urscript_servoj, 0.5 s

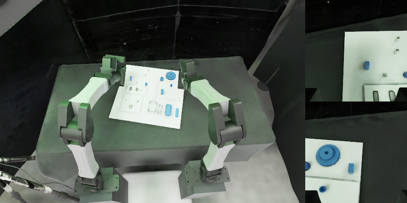R joints 8 101 71 -16 12 12, 446 -212 85, 69 -11 -71, -16 -99 1, 35. L joints -13 112 86 -18 2 2, 495 136 94, 69 -19 -70, -27 -96 0, 32. Camera -117 -12 889, 51 -2 -86, -7 -100 -2
servoj([0.1422, 1.7702, 1.2317, -0.2817, 0.2150, 0.2150]) # right
rq_move(134) # right
servoj([-0.2245, 1.9511, 1.4952, -0.3188, 0.0312, 0.0374]) # left
rq_move(144) # left

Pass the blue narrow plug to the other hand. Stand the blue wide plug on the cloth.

servoj([0.1578, 1.9044, 1.3514, -0.2762, 0.2554, 0.2703]) # right
rq_move(137) # right
servoj([-0.2508, 2.1115, 1.6601, -0.3367, 0.0641, 0.0666]) # left
